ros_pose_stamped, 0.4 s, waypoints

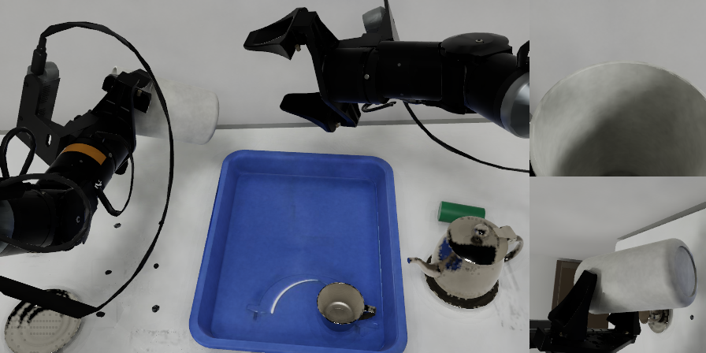R 525 -11 246, 46 84 -28, 12 -38 -92, 100. L 548 169 186, 96 -21 -18, 8 -43 90, 80. Camera 13 -1 620, 68 1 -73, -1 -100 -3
right_pose: {position: {x: 0.5255, y: -0.0106, z: 0.2456}, orientation: {x: -0.796, y: 0.083, z: -0.232, w: 0.553}}
right_gripper: {position: 0.0998}
left_pose: {position: {x: 0.5477, y: 0.1691, z: 0.1865}, orientation: {x: 0.684, y: 0.350, z: 0.497, w: 0.404}}
left_gripper: {position: 0.0797}

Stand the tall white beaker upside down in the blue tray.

right_pose: {position: {x: 0.5255, y: -0.0106, z: 0.2459}, orientation: {x: -0.796, y: 0.083, z: -0.232, w: 0.553}}
left_pose: {position: {x: 0.5420, y: 0.1540, z: 0.1798}, orientation: {x: 0.599, y: 0.461, z: 0.429, w: 0.495}}
left_gripper: {position: 0.0640}
